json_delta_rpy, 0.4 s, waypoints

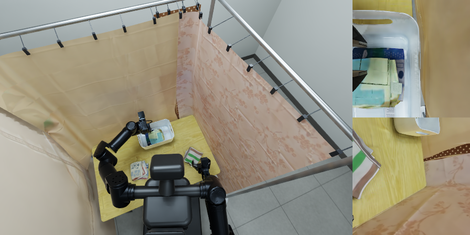R 264 -231 163, 81 9 -57, 12 -99 1, 99. L 498 189 172, 16 4 -99, 28 -96 1, 35. Camera -88 -40 1470, 49 -1 -87, -2 -100 0

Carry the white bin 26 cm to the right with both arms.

{"right": {"position": {"x": 110.0, "y": 126.3, "z": 3.0}, "rotation": {"roll": 4.9, "pitch": 4.9, "yaw": -19.1}, "grip": 0.49}, "left": {"position": {"x": -21.8, "y": 44.5, "z": -2.8}, "rotation": {"roll": -0.9, "pitch": -8.9, "yaw": 1.3}, "grip": 0.48}}
